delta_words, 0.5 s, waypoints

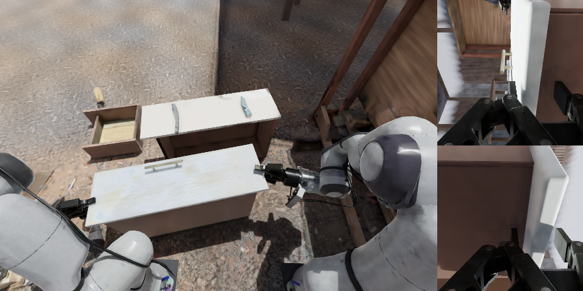R 129 737 382, -97 -1 23, 1 -100 -1, 45. L -505 749 258, 93 -1 36, 1 100 -1, 47. Camera 1111, -3 82 57, 100 4 0

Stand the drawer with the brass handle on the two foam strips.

R left 3 down 4 away 7 tipnear 1 cw 2 tipright 1 close 45 L right 3 up 8 away 6 ccw 2 close 47
